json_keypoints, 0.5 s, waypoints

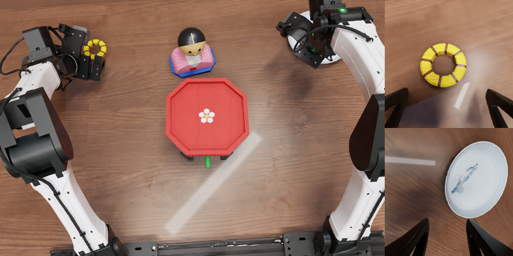R 481 -272 110, 35 -20 -91, 67 -63 40, 44. L 543 339 34, 62 -26 -74, -36 -93 2, 92. Camera 30 52 850, 33 0 -94, -6 -100 -2
{"right": {"points": [438.9, -247.9, 219.5, 459.8, -251.8, 97.1, 503.0, -292.2, 122.7]}, "left": {"points": [468.7, 369.4, 123.2, 523.0, 286.6, 35.3, 563.4, 391.0, 33.3]}}

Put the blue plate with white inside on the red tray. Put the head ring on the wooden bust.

{"right": {"points": [458.9, -255.9, 198.8, 469.6, -264.0, 75.2, 520.3, -298.0, 99.1]}, "left": {"points": [476.0, 371.3, 136.4, 534.4, 288.0, 51.3, 575.5, 393.4, 51.5]}}
